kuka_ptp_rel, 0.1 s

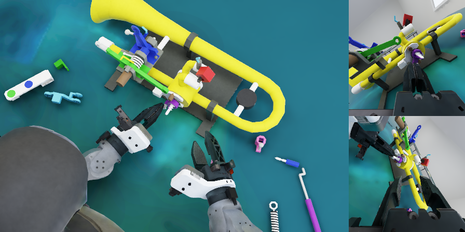R joints -34 -80 75 -17 5 -17 -37, 272 -118 114, 78 61 -15, 45 -39 80, 36. L joints -14 15 -39 8 17 -3 23, 322 -6 67, 92 -38 1, -32 -80 -50, 0. Camera 6 -175 949, 33 14 -93, 40 -92 0

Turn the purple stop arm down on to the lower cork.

R: GRIP(36.7)
L: PTP_REL {A1 -0.08, A2 -0.16, A3 -0.07, A4 0.03, A5 0.03, A6 0.14, A7 0.06}
